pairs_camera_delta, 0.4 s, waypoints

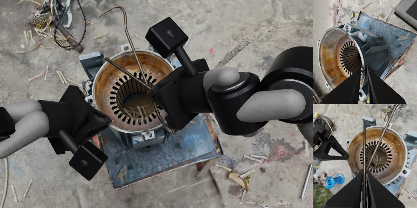R -2 -16 464, -60 0 80, 67 -54 51, 8. L -100 34 515, 57 9 82, -58 74 33, 13. Camera 713, 2 -28 -96

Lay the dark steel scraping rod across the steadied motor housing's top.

R: position x=-25 y=+6 z=+7 rotation rx=+0.4 ry=+0.4 rz=-2.3 grip=-8 | L: position x=+1 y=+1 z=+2 rotation rx=+0.0 ry=-0.1 rz=-0.5 grip=-13
